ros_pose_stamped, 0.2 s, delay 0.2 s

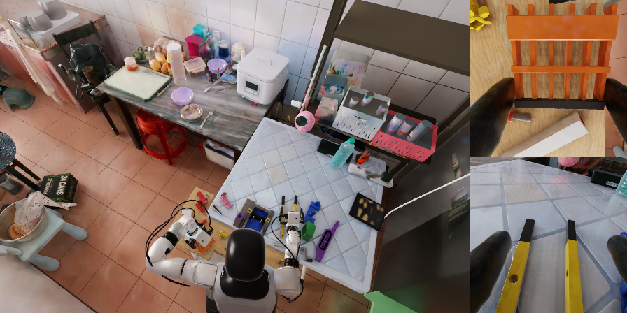R 359 -224 64, 98 -9 -19, -7 -99 13, 83. L 180 204 47, -13 -22 -97, -85 52 0, 73. Camera -139 36 1199, 57 3 -82, 8 -100 2
right_pose: {position: {x: 0.3586, y: -0.2241, z: 0.0635}, orientation: {x: 0.772, y: 0.015, z: 0.632, w: 0.071}}
right_gripper: {position: 0.0826}
left_pose: {position: {x: 0.1800, y: 0.2035, z: 0.0470}, orientation: {x: 0.486, y: -0.864, z: 0.066, w: 0.113}}
left_gripper: {position: 0.0733}

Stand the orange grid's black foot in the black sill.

right_pose: {position: {x: 0.3517, y: -0.2172, z: 0.0880}, orientation: {x: 0.778, y: 0.022, z: 0.628, w: 0.025}}
left_pose: {position: {x: 0.1781, y: 0.1808, z: 0.0583}, orientation: {x: 0.493, y: -0.852, z: 0.086, w: 0.157}}
left_gripper: {position: 0.0328}
